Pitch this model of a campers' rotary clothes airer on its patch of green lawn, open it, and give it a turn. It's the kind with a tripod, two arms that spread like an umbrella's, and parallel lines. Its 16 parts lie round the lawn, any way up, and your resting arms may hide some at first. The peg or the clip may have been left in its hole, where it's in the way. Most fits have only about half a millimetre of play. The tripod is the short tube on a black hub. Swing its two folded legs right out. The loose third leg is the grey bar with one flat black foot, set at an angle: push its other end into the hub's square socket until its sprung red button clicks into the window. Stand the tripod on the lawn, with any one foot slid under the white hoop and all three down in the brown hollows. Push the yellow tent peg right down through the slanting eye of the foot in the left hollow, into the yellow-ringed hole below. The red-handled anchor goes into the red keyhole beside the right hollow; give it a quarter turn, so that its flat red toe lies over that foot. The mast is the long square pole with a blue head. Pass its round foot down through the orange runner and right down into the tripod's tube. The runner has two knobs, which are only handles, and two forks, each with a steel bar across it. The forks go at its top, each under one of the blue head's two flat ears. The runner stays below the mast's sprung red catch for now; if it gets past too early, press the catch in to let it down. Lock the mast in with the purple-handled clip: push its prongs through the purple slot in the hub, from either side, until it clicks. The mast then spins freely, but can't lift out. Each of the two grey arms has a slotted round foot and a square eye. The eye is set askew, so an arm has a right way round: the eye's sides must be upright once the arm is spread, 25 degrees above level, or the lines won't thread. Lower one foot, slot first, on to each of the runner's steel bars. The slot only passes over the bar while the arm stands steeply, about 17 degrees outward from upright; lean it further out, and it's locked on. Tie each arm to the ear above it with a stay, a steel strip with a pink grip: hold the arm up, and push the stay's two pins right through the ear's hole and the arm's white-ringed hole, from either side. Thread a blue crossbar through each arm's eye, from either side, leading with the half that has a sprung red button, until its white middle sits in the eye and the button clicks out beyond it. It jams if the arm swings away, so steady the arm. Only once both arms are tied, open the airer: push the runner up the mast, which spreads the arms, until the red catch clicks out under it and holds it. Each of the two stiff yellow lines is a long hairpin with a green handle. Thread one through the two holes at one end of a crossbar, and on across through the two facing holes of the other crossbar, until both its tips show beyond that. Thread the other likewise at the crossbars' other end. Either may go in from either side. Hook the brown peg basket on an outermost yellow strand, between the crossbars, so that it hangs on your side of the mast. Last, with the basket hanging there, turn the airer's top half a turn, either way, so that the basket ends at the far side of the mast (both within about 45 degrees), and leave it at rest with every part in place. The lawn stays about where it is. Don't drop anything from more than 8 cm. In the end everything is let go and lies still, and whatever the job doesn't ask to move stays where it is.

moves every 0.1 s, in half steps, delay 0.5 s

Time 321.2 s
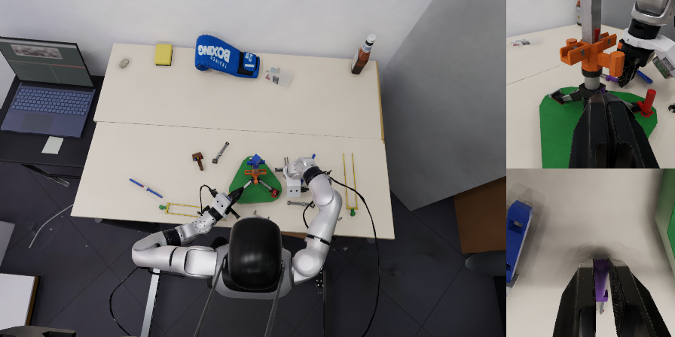C571 R539770331499599517400500493010e556699291 L496740311569509572572500431000e426720258

R492494500
R492492502
R492494502
R494492504
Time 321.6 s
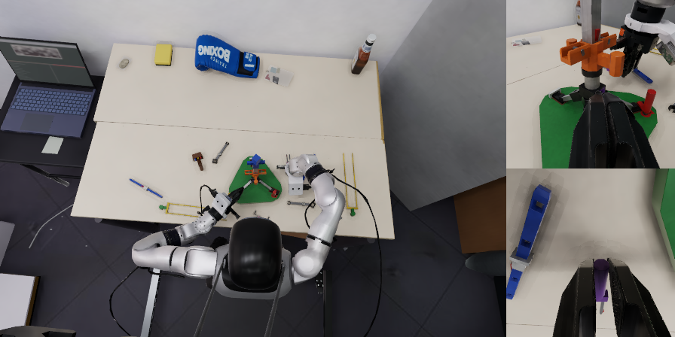C571 R540763332500599517400501493010e556696291 L496740311569509572572500431000e426720258

R494492506
R494492504
R494492506
R494492506
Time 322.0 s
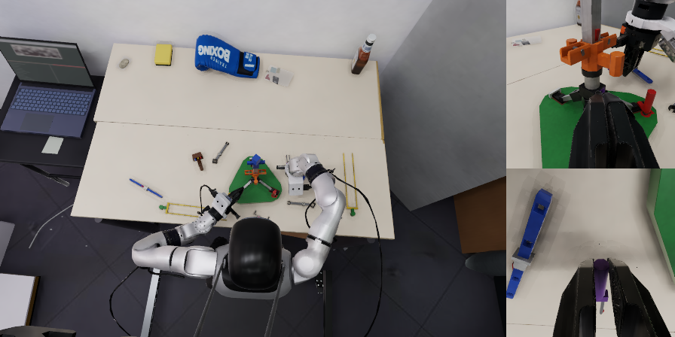C571 R540763331500599516400501492010e557694290 L496740311569509572572500431000e426720258

R492492504
R494492506
R492494504
R484468493 L498502502498510504500
R475440482 L496504506497522508500
R468434476504500502490 L495504508497524508500
R458446463 L493504510497526508500
R449454451502500504490 L493504510497528510500
R453464455 L491502513497522510500
R449472451502500504490 L491502513497522510500
R445476445504500504490 L491506513497524510500
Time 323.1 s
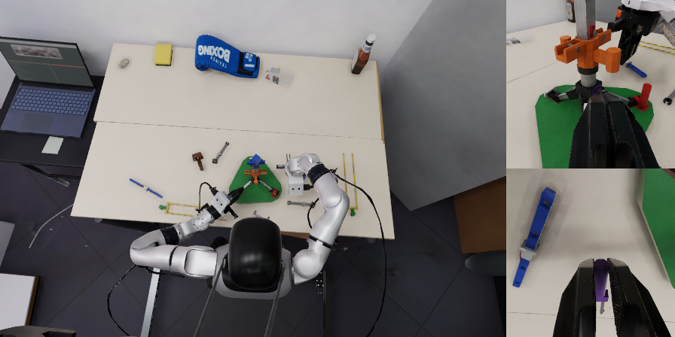C571 R538756329501598517400502493010e559690289 L496741311576514564564502423000e425717259

R444476443 L491504513497522510500
R444484439504500504490 L489504515497522512500
R442490437 L491504515495526512500
R448494443504500502490 L487504515497522512500
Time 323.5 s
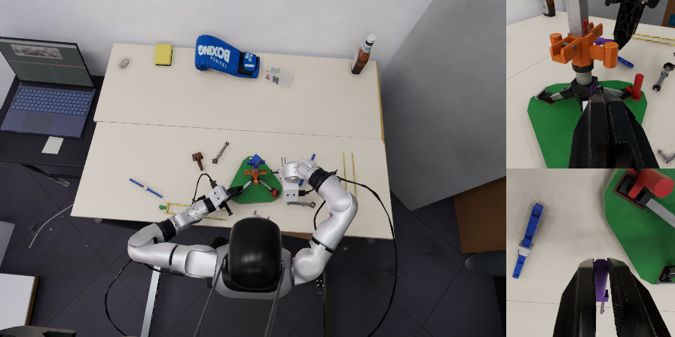C571 R532749321501598519400502493010e561684285 L496742312584519550551503414000e425713262

R451502445 L487506515495526512500
R455506449504500502490 L487504515495528512500
R466506462 L489502517497520510500
R472508472 L487506515497516510500
